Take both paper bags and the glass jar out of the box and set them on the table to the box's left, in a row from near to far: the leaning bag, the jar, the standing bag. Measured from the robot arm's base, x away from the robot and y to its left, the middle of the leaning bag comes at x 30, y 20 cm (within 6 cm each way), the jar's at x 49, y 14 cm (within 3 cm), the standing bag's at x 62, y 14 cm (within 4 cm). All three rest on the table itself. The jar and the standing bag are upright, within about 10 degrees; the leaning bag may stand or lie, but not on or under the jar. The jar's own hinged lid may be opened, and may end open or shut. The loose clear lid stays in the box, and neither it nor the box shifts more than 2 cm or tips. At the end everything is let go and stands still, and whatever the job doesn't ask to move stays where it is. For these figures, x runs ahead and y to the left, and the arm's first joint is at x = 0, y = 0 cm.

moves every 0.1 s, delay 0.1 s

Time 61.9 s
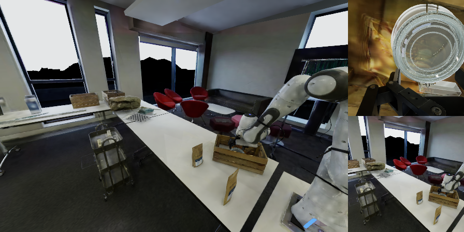C522 R630655451504598521402499521087e653510364

R499494500
R499497500
hold
R499501502
R499501502
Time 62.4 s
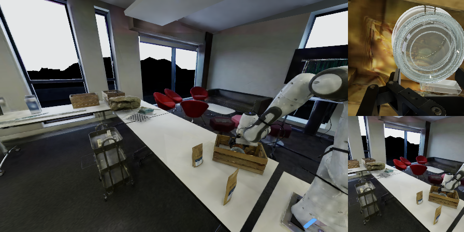C522 R630654450504598520403499523087e654509362

R499501502
R500500505
R500499509
R502499516
R503498522
R505498528
R508500533
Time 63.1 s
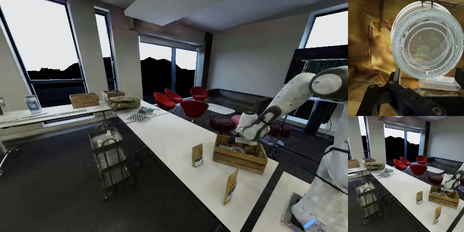C522 R630652453504598521403499524087e654509362

R510504531494498500500
R511507528489497501500
R509509526483496502500
R507509525480496503500
R505510522482496504460
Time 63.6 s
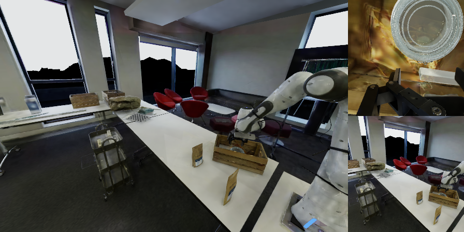C522 R632650459502600507403501524087e653511367

R503512519485496504460
R502514515487496504460
R501514512487497504460
R501513510483497505466
R501512510479497506474
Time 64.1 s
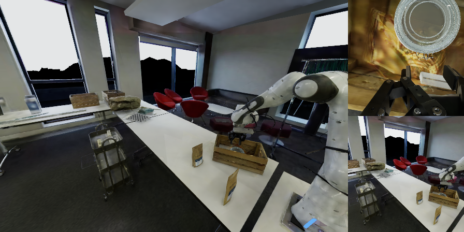C522 R632649460500599490402502521052e651515373

R500513510478496507484
R499516510478496508493
R498520509481497507500
R497522507486498507500
R497523506489498506500
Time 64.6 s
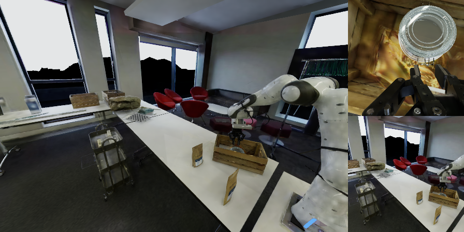C522 R632649459497593464402504518032e649521383

R497522504492498506500
R497520504493499506500
R497519503494499507500
R498517505495499506500
R499515507497500506500
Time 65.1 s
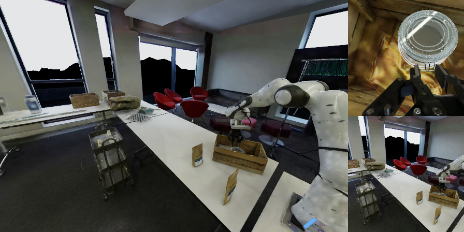C522 R631652456496589455401504516032e648526388

R499514509498500506500
R499513509499500506500
R499513509499500506500
R499513508499500505500
R501512507499500504500
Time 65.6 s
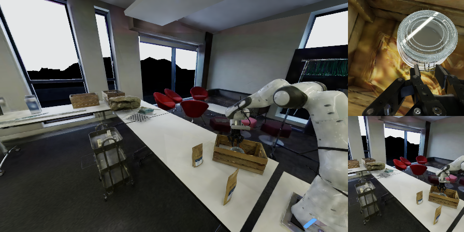C522 R631653457494588454401502516032e648527389

R501509505
R500505503
R498501502
R498498500
R499497499
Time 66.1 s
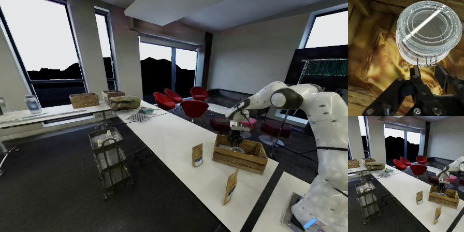C522 R631657459492588453401499516032e648530392

R500497498
R501498498
R501498498
R501498498
R501498498
R501498498
R501498498
R501498498
R501498498
R501499498
R501500498
R501500498
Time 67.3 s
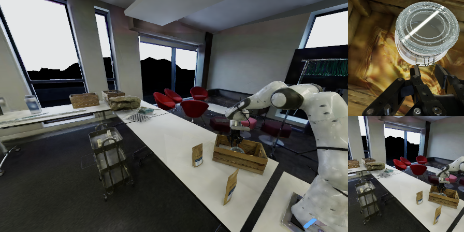C522 R631656459491588453401499516032e648529392

hold
hold
hold
hold
hold
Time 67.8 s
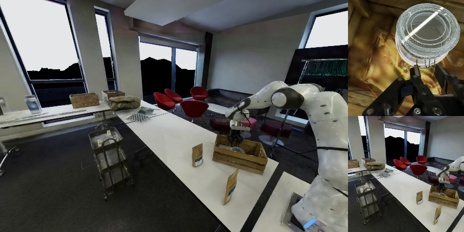C522 R631656458492588453401499516032e648529392

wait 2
R500500497
R499500493
R497499489501499500500
R497498487
R497498488
R497498489502498500500
R499496492
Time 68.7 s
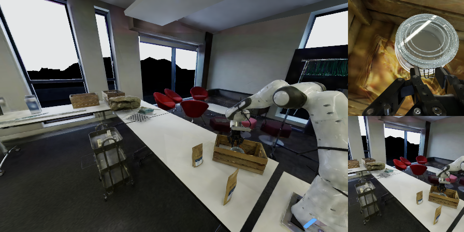C522 R630655453492587452401499516032e648527389

R500494494
R500491492
R500489491
R500486489
R500483487
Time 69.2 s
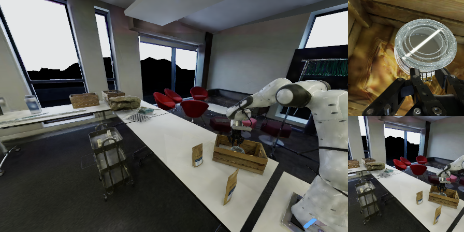C522 R629652452491588453401499515032e649524386

R500481486503499498500
R500480484504499498500
R500479483506499498500
R500481483509499498500
R500482483510499498500
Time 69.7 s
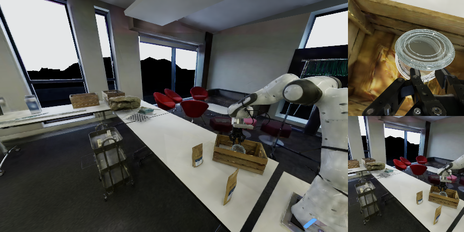C522 R628645449492590456401499515032e651519380

R500483482511499498500
R501485481511499498500
R501486482511499498500
R502491487508499499500
R502495492505499499500
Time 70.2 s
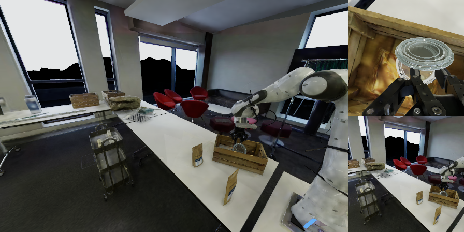C522 R627639442494594467401499515032e655512368

R503498497503500499500
R503501501
R503502502
R502502503
R501501503
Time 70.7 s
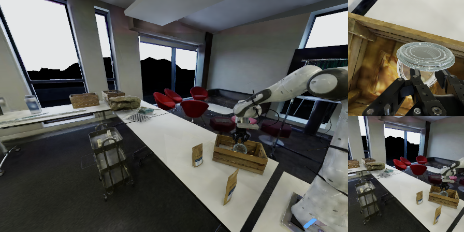C522 R628638441494595468401499515032e656510365

R500500504
R500499503
R500499502
hold
hold
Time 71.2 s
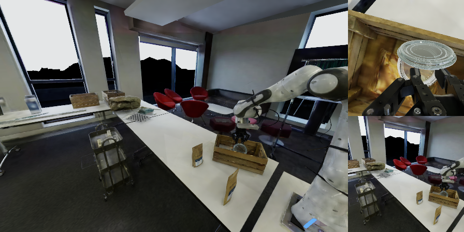C522 R628638442495595470401500515032e656510365

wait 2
R501504507500501500500
R502507515500502500500
R501509517499506501500
R500512517498509501500
R496515517496515502500
R492518517495519503500
R489519518495523504500
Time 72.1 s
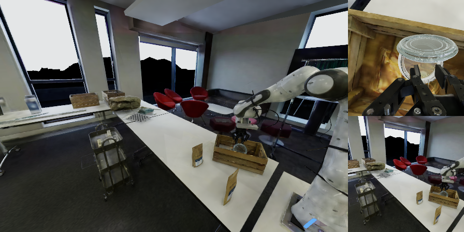C522 R629640444493595470403500524032e656511367

R489520519494524504500
R488520519494525504500
R488520519494525504500
R488520519495525504500
R489520518495524504500
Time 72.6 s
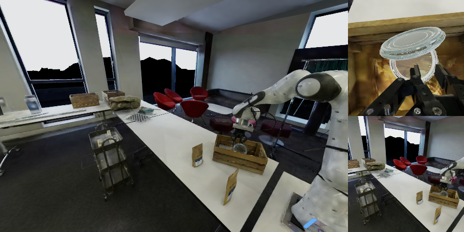C522 R626645448481593469414499551032e654514372

R489519515495521504500
R489518513496518504500
R489519510497513503500
R489518507498508503500
R489518504498506502500
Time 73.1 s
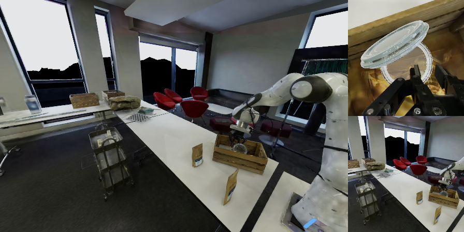C522 R624651450472592471427500569032e653516376

R489515503499504502500
R489514502499503502500
R489514501499503503500
R489514500499502503500
R489515499499502503500
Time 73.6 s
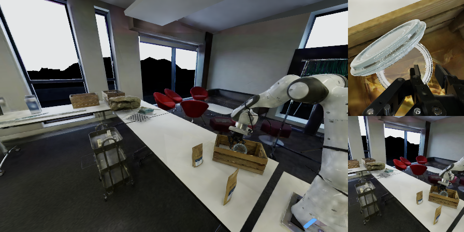C522 R622654450472591471429501570032e652517378

R490513500
R491511501499501502468
R493509502500501502468
R493507503500501502471
R494507501499501502480
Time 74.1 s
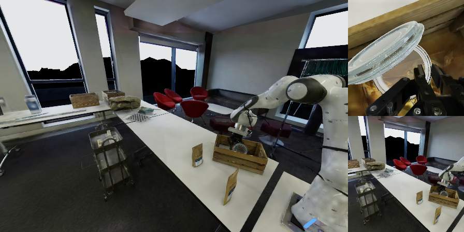C522 R621656450472592472429500571011e651518379

R495507500498501503489
R495507500498501502489
R496507500499500502490
R497507499
R498507499
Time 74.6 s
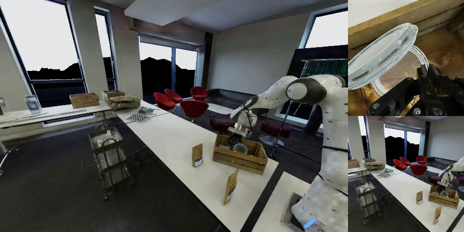C522 R620656450470591472430500572010e651518379

R498507499
R498507499
R498507499
R498507499
R498507499
R498507499
R498507499
R498507499
R498507499
R498507499
R498506499499499501514
R498506499499499501512
R498506499499499501512
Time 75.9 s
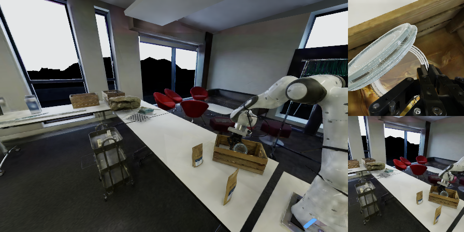C522 R620657449470591471431500572018e651518379

R499503501
R500497504
R500494506
R500493505
R501495502
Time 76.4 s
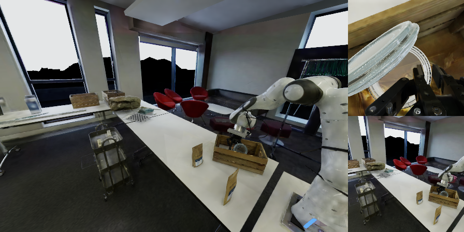C522 R619658449470591470430500571022e650519380

R501496500
R502497498
R501497498
R501497497
R500497497
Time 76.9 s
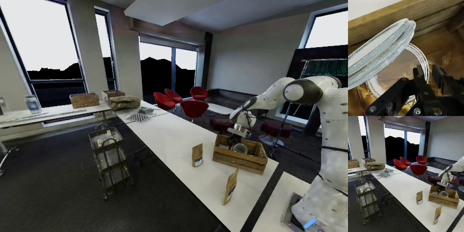C522 R620658450470591471430499571022e650519380

R500497497
R500498497
R500499497
R501500497
R501500497
R501500498
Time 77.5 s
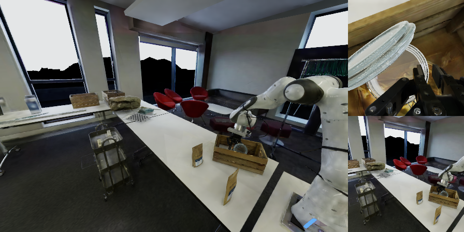C522 R619657450469591471430499571022e650519380

hold
hold
R501500500500500500478
R500500500500500500478
R500500500500500500481
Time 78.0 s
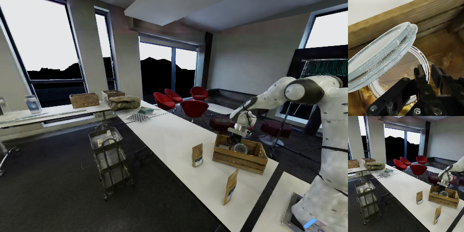C522 R620657449469590471430499571012e650519380

R500500501500500500488
R500500500500500500488
R499500500500500500488
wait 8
R501492505
R503483509
R505474513
R507465515
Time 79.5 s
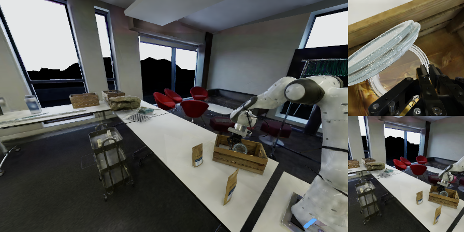C522 R620656450469590471430499572011e651518379

R507453514
R507443511
R506433507
R505426504
R502424501499502497490
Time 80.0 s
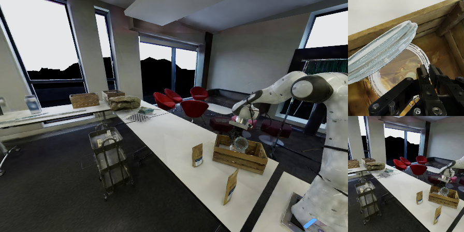C522 R621641454468590471429498570011e654515374

R499424499499502497490
R488438492500504497490
R478453486500505497490
R473468483499505497490
R467482478499506496490
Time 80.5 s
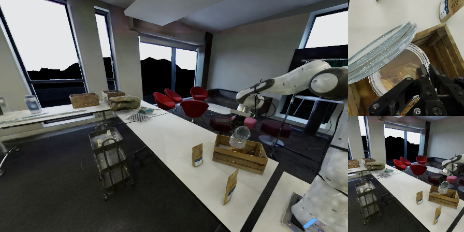C522 R616619452466590472431497572011e659509364

R465491476499506496490
R465495477500507497490
R463497479501508497490
R461496480502509498490
R460495482502509499490
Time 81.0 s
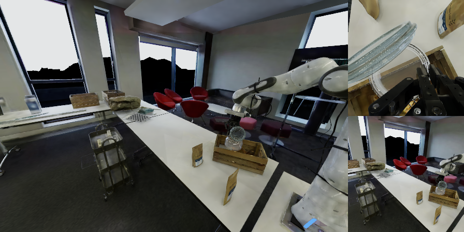C522 R603617442468590470433501575011e659507358

R458495481502510500490
R457496481502510501490
R458497482502510501490
R459504483502511501490
R460510484502513501490
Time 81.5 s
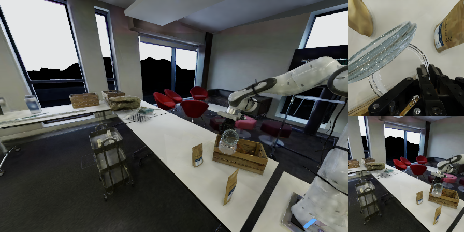C522 R586619433467590473439501579011e657507355

R463514486502513501490
R466521488502514500490
R469527491502514500490
R471530495501514500490
R472535497501514500490
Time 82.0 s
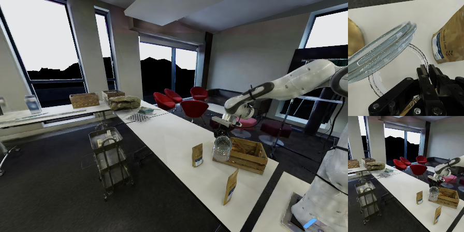C522 R576626426464591478448501586011e655507354

R472538498501515500490
R472538499501514501490
R472539499501514500490
R473539499501513500490
R476534501501512500490
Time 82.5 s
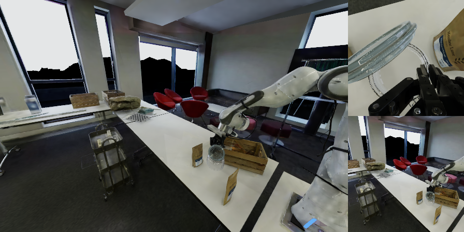C522 R567642421461590483461501592011e647510358

R481531503501510500490
R485526506502507500490
R488522509502506501490
R489515510502504501490
R489513511502503502490
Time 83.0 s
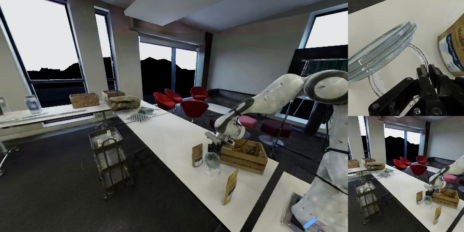C522 R565653419461591485468502595011e641513362

R489510512503502502490
R489509512503502502490
R490508511503502501490
R490508511502501501490
R490508511
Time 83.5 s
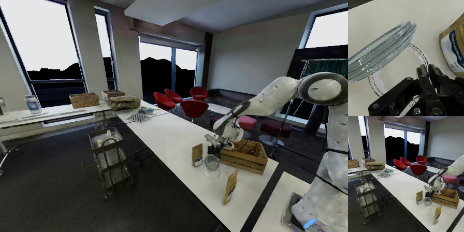C522 R564657419461591485469502595011e638515364

R490508512502501502490
R490506512502502502490
R491503512503502502490
R492502511503502501520
R493502511503502501520
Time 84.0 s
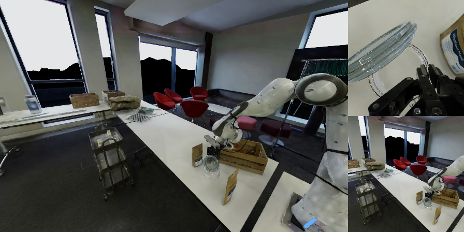C522 R564659419460591485468502595011e637516366

R493502510502501501520
R495503510502501500511
R497505508
R499506505
R500506503
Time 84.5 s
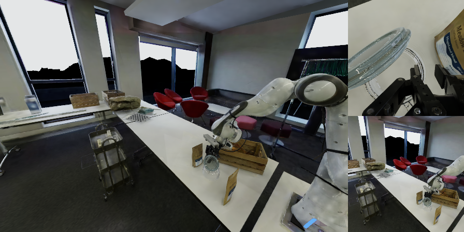C522 R562658421459591487469500595031e636516366

R500505501
R500502501
hold
hold
hold
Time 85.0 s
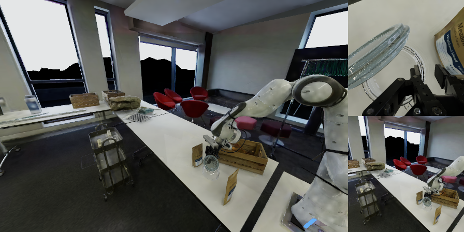C522 R562660422460591487469500595031e636517367

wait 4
R506489502
R513479504
R521466506500500500540
R528455505500500500540
R535441502498500500540
R540432496497500499540
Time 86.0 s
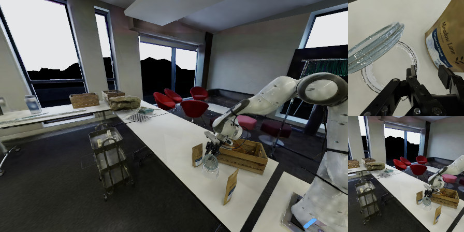C522 R566651428459591491470496595051e642513363

R541427493496500499536
R542427490496500499528
R536440487496501498519
R531455486496501498511
R523475484496501497500
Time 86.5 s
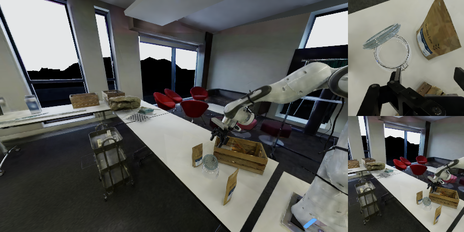C522 R575628432457590490469495595086e654507353

R517490483496501497500
R513499484496500496500
R511502485496500496500
R510502486496500497500
R510501487496501497500
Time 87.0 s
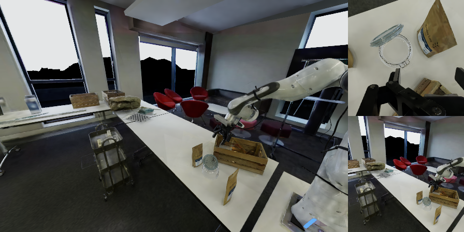C522 R578624430458590490469496595087e659505349

R509500489497501498500
R506498492
R503497495
R500498498
hold
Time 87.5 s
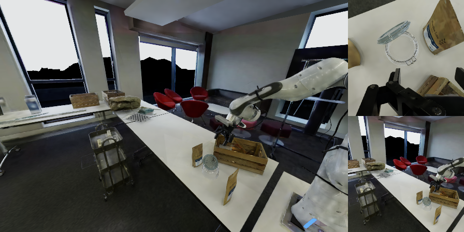C522 R580623428459591488470500595087e660505348

R498501500
R498502501
R499501501
R499501502
R499501502
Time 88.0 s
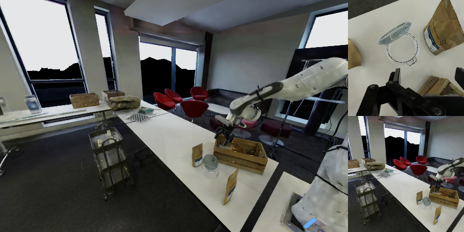C522 R580623427459590487470500595087e660505347

R499501502
R499501502
R499501502
R499501502
R499501502
R499501502
R499501502
R499501502
R499501502
R499501502
R499501502
R499500502
R499500502
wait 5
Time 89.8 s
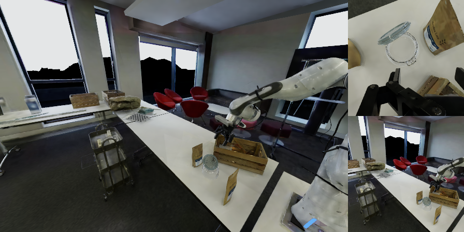C522 R580623427459591487470500595087e660505348

hold
hold
hold
hold
hold
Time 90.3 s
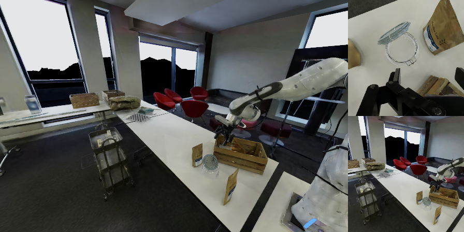C522 R580623428459591488470500595087e660505348

done
